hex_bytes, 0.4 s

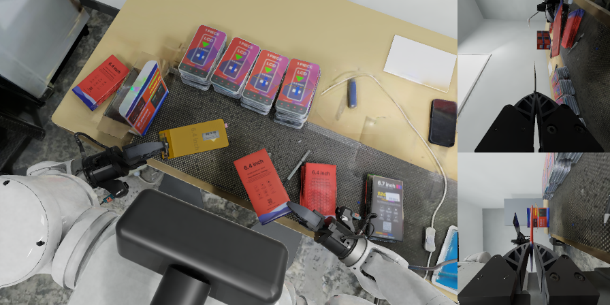R 153 719 31, -80 1 60, 0 100 -2, 6. L -156 637 169, 93 0 37, 1 100 -2, 2. Camera 871, 0 97 23, 100 0 0

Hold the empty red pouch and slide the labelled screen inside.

8FA5DC7E080245F7FEFFF6B06EC9087FBD3080AFFF
